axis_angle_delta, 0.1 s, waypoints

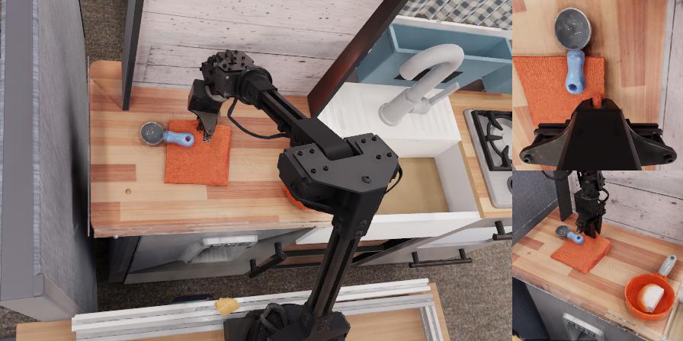R 349 80 33, -2 -1 -100, 99 -10 -2, 9. Camera -7 250 700, 36 -33 -87, -10 -94 31

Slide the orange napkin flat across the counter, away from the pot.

position: 0.0 2.9 -1.4; rotation: 0.01 1.00 0.00 1.1; gripper: 0.0
